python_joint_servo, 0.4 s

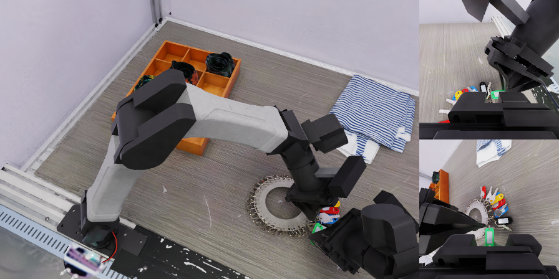R joints 41 46 22 -24 2 58, 156 -130 57, 53 41 -74, -14 -82 -55, 18. L joints -53 117 86 -31 39 41, 210 -107 51, -28 -66 -69, -95 28 12, 1. Camera -126 -3 719, 53 22 -82, 40 -92 1
right.servo_j([0.716, 0.811, 0.389, -0.414, 0.042, 1.012])
right.gripper.move(0.018)
left.servo_j([-0.917, 2.050, 1.499, -0.547, 0.678, 0.722])
left.gripper.move(0.001)

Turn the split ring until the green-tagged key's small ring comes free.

right.servo_j([0.711, 0.804, 0.408, -0.432, 0.039, 0.992])
right.gripper.move(0.000)
left.servo_j([-0.922, 2.041, 1.497, -0.543, 0.656, 0.720])
left.gripper.move(0.000)
